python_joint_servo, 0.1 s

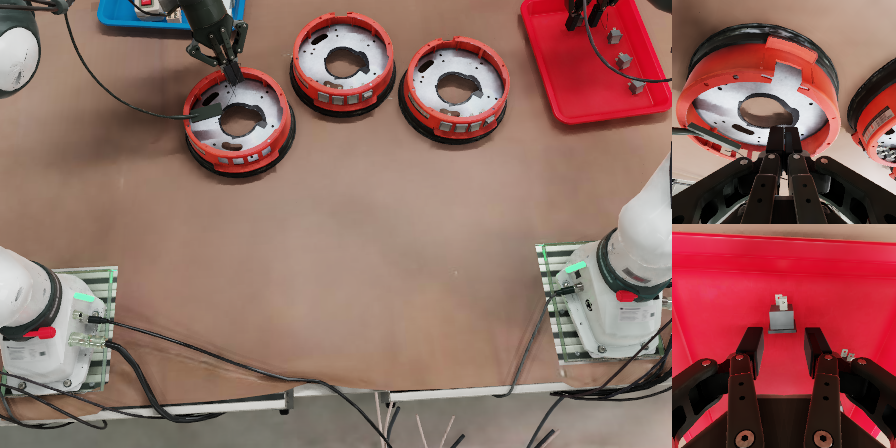R joints 14 34 -23 -109 13 132 -22, 583 -602 28, -14 -2 -99, 12 -99 0, 38. L joints -34 27 7 -107 -31 113 -40, 436 173 108, -43 -23 -87, 49 -87 -1, 0. Camera -249 8 1085, 34 -2 -94, -7 -100 0
right.servo_j([0.251, 0.588, -0.398, -1.898, 0.224, 2.298, -0.378])
right.gripper.move(0.038)
left.servo_j([-0.597, 0.464, 0.123, -1.866, -0.544, 1.964, -0.706])
left.gripper.move(0.000)

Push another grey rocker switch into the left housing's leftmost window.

right.servo_j([0.243, 0.589, -0.389, -1.903, 0.235, 2.314, -0.388])
left.servo_j([-0.598, 0.464, 0.124, -1.866, -0.544, 1.964, -0.706])
